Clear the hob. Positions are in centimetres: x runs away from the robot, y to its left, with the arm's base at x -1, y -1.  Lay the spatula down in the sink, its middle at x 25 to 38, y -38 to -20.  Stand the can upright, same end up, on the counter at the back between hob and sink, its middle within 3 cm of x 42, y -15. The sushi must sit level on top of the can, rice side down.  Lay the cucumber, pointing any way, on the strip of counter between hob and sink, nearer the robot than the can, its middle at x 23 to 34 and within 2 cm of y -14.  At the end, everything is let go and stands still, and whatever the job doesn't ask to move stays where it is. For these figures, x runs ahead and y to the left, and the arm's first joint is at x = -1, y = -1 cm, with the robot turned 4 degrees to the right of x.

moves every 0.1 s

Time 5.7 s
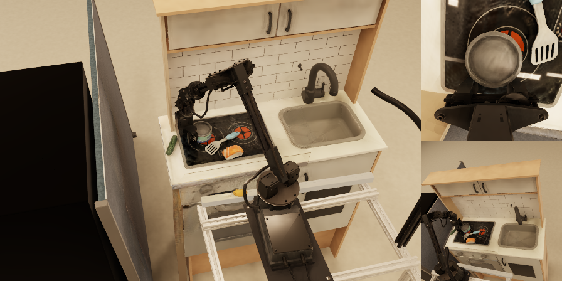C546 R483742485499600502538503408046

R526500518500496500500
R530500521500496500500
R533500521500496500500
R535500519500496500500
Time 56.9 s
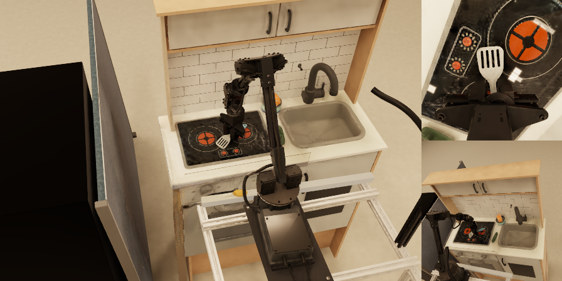C546 R513743484501600500434500575017

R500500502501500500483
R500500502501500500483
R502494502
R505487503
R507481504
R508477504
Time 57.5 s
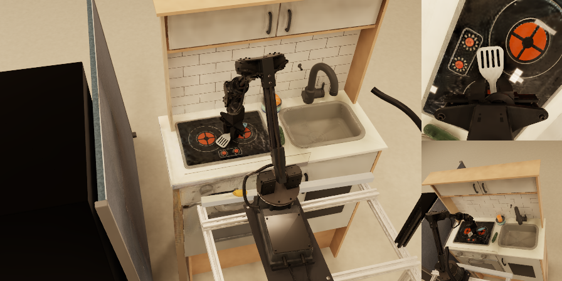C546 R513740484501600499434501575017

R505483504
R504491503
R504495501
R504495501
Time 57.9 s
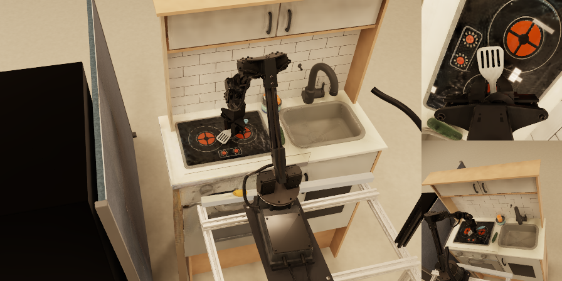C546 R514738484500600500435500576017

R503496501
R503497501
R502498500
hold
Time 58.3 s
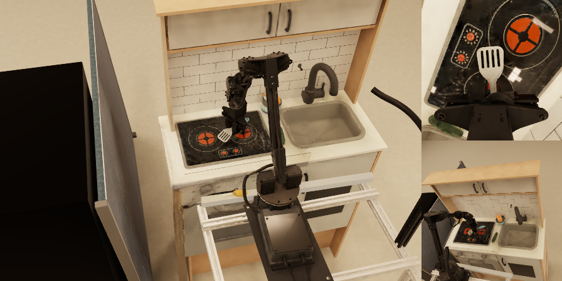C546 R514737485500600500435500576017

hold
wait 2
R507500503500492500490
R515499506500484500490
R521500506500483500490
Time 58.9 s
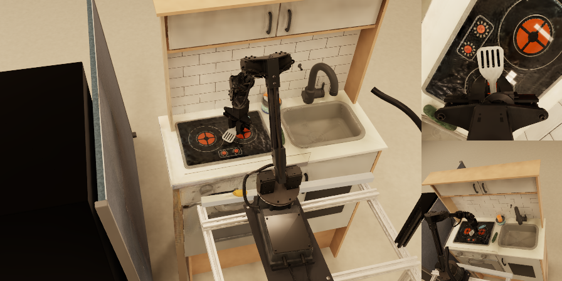C546 R518737485500600500422500563017

R522500507500483500490
R522501507500484500490
R522502507500484500490
R522503506500483500490
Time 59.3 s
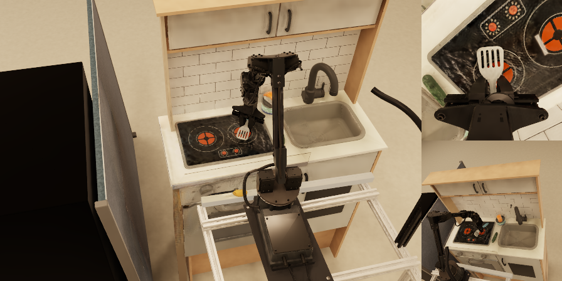C546 R526736488500600501408500538017

R522502506500483500490
R522502505499484500490
R522502505499484500490
R522503505499483500490
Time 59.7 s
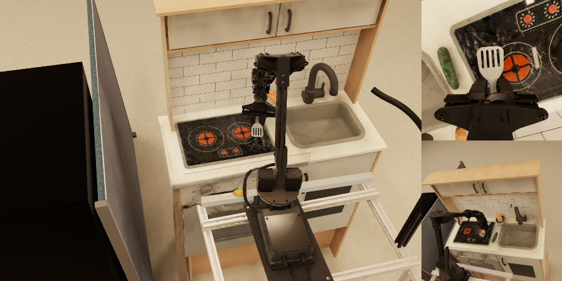C546 R534735491500600502401500510017

R522503505499483500490
R522504505499483500490
R522503506500484500490
R522503505499484500490
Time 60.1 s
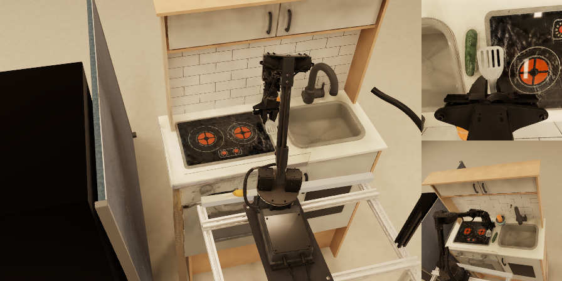C546 R542734493501600502402501482017

R522503505499483500490
R522504505499483500490
R522504504499483500490
R522504505499483500490
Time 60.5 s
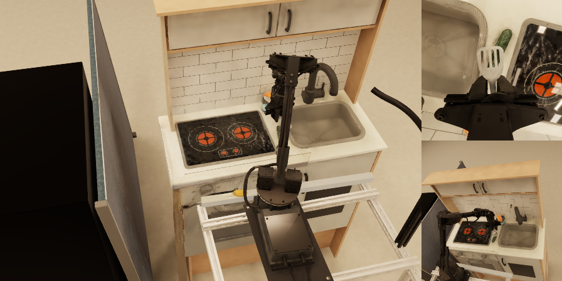C546 R551734496501600502411502454017

R522504504499484500490
R521504504499483500490
R521505504499483500490
R521507505499483500490
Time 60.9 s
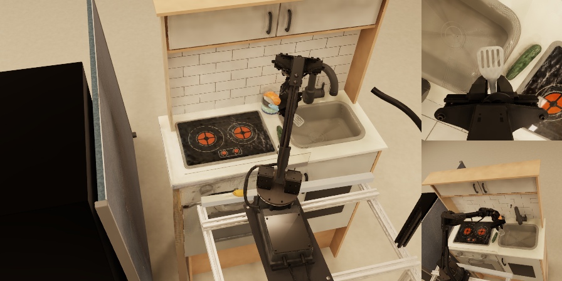C546 R559734498501600503428503431017

R521508504499483500490
R521511504499483500490
R520513503499483501490
R520520503498488501490
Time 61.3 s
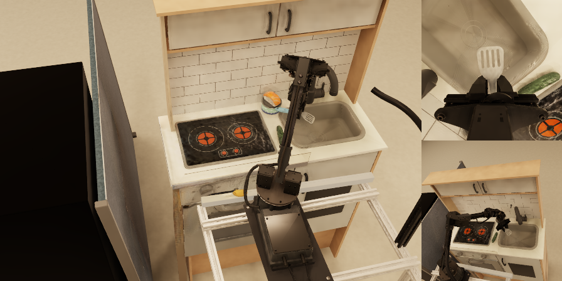C546 R567736501502600503450503414017

R520525504498493501490
R515533503499497501490
R510537499
R505528499
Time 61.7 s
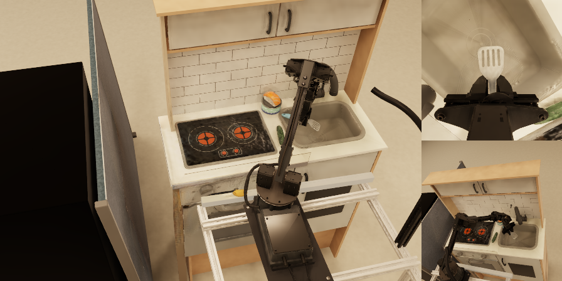C546 R572746502501600501454502411015

R502524499499500500485
R500524500500500500486
R499523500500500500486
R499520499499500501486
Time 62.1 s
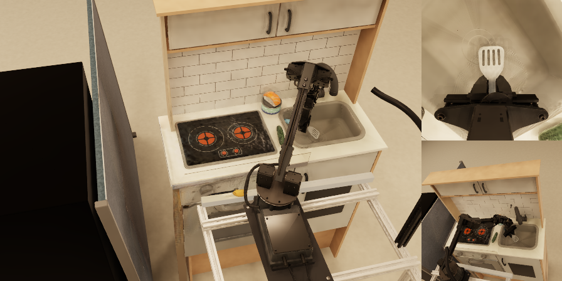C546 R573753502501600501454501411014

R499515500
R499513500
R499513500
R499512500
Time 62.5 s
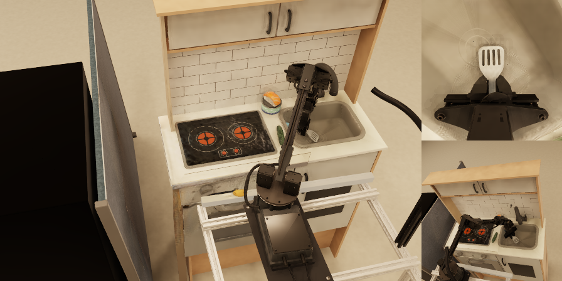C546 R573757502501600500454500411014

R499512500
R499512501
R499511500
R500508500501501500519
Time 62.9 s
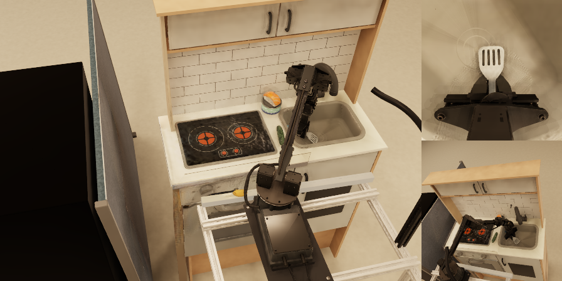C546 R573759502501600500455501411015

R499505501501501500519
R499505500500501500514
R499505499
R498505499
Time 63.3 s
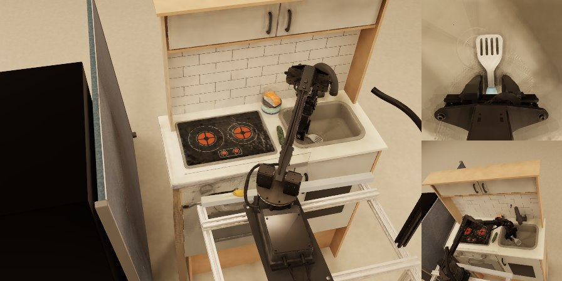C546 R573760502501600500455501411031

R499504500
hold
hold
hold
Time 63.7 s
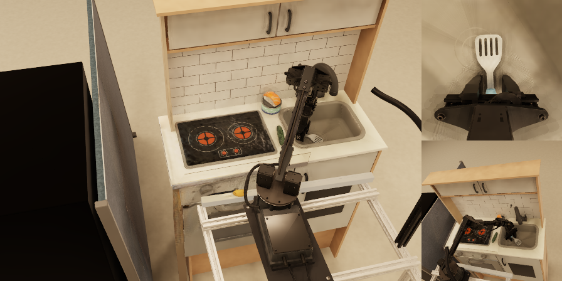C546 R573760502501600500455501411031

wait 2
R498488500
R497477499
R496469499
R497461502
R496461501
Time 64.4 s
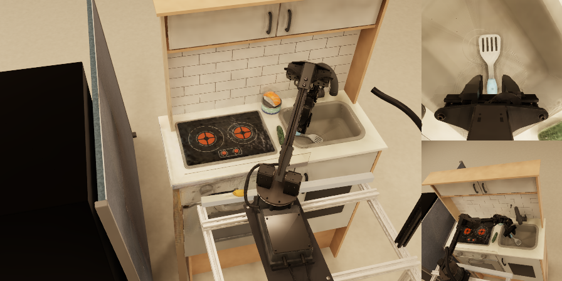C546 R573750502501600501454501411031

R494461500
R491462499501499500524
R488463499501499500524
R488467499500499499512
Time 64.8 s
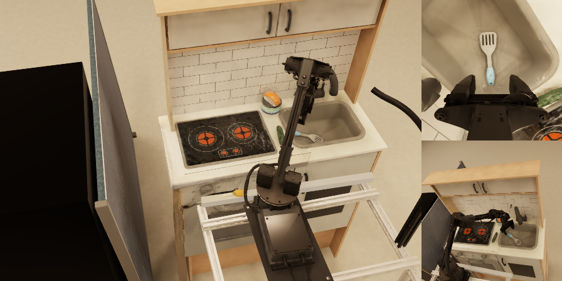C546 R571737502501600502453502412054

R489471499
R491482498
R495491498
R497496498
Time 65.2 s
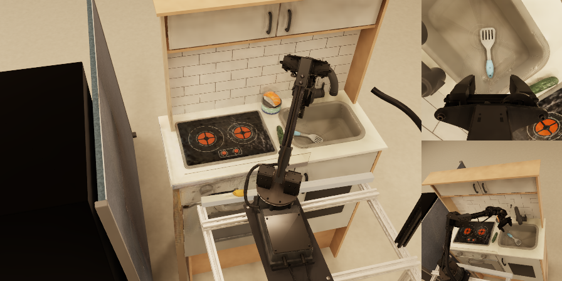C546 R569732502501600503453503412055

R497497498
R497497498
R497497497
R498498499
R499498500
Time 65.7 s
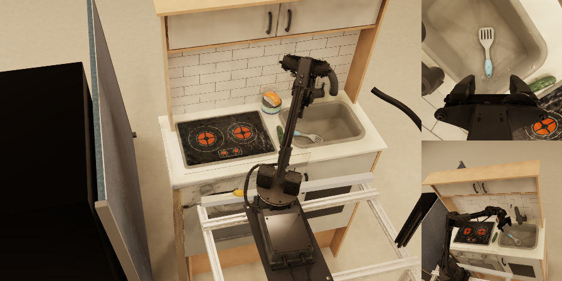C546 R568732501501600502454502411055

hold
hold
hold
hold
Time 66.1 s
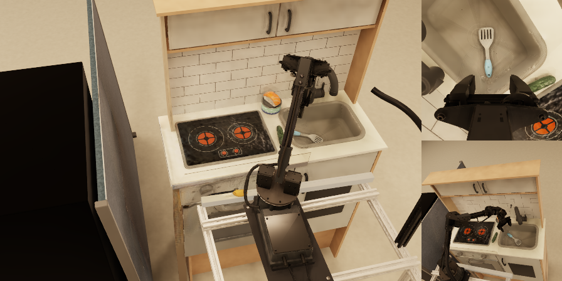C546 R568731501501600502454502411055

hold
hold
hold
hold
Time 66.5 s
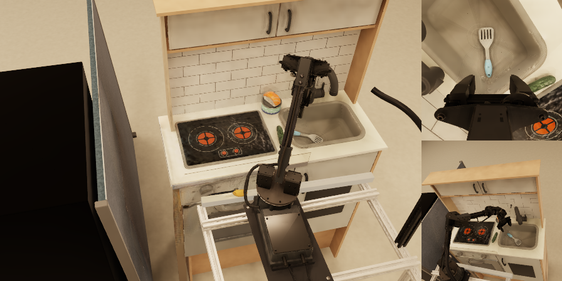C546 R568731501501600502454502411055

hold
hold
hold
hold
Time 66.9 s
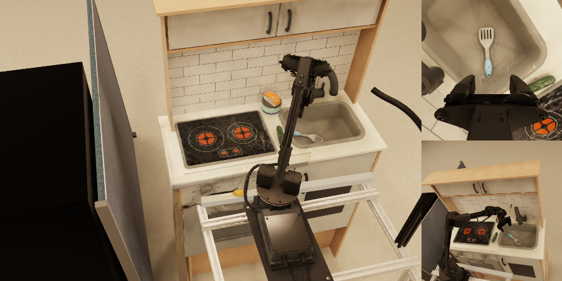C546 R568731501501600502454502411055

done
